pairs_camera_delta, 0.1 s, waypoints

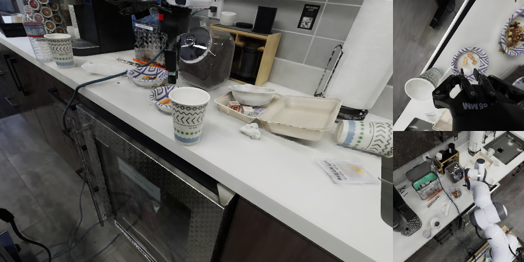R -65 -147 558, -9 82 56, 4 -56 83, 36. Camera 299, 9 -82 -56

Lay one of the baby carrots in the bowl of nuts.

position x=-2 y=+5 z=+4 rotation rx=+0.0 ry=-0.2 rz=+0.0 grip=-10
